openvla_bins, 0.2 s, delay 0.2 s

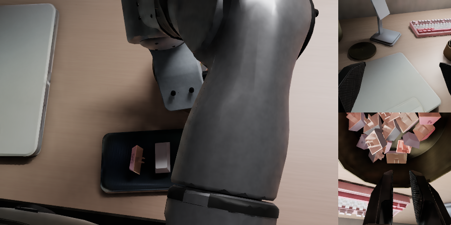R 26 -92 737, 22 0 98, -96 16 22, 17. L -327 -22 652, 55 -74 39, 83 42 -38, 82. Camera 708, -23 -31 -92

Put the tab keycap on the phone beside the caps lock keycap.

129 128 131 128 128 128 47 128 128 128 128 128 128 255
